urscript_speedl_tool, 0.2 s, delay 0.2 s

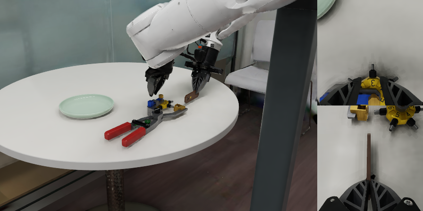R 136 433 1143, -29 87 -40, -81 0 59, 5. L -11 409 1077, -23 96 14, 53 0 85, 26. Camera 465, 0 39 92, 100 0 0

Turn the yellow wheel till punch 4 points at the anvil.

speedl(in_tool([0.003, 0.000, -0.001, 0.00, 0.00, 0.00]), a=5) # right
rq_move(255) # right
speedl(in_tool([-0.001, -0.003, 0.008, 0.00, 0.00, 0.00]), a=5) # left
rq_move(196) # left
